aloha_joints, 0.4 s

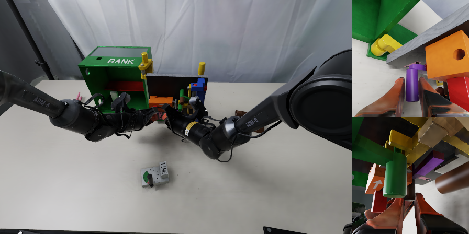R joints 40 119 -47 2 -47 70, 381 19 93, 74 59 -33, -2 -47 -88, 13. L joints -17 113 -44 28 -33 -69, 397 74 72, 65 -52 -54, -6 -75 65, 15. Camera -14 -12 481, 72 0 -70, 0 -100 0
[-0.292, 1.973, -0.765, 0.491, -0.571, -1.211, 0.15, 0.699, 2.073, -0.812, 0.039, -0.814, 1.214, 0.13]

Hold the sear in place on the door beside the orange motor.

[-0.275, 1.939, -0.737, 0.522, -0.569, -1.229, 0.28, 0.688, 2.071, -0.819, 0.026, -0.806, 1.219, 0.00]
